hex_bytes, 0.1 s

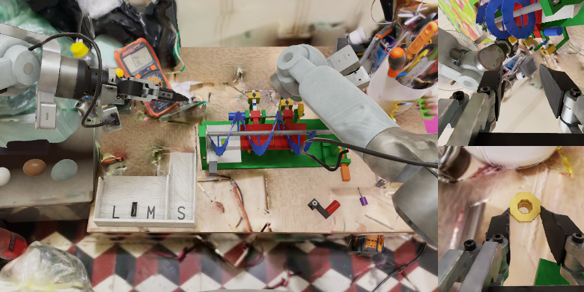R 333 823 513, 60 77 20, 32 0 -95, 28. L -81 613 402, 87 49 12, -47 72 50, 35. Camera 844, -1 90 44, 100 1 0

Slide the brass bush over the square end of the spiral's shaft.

8008008008007F5803FFF8008008008008008009C4
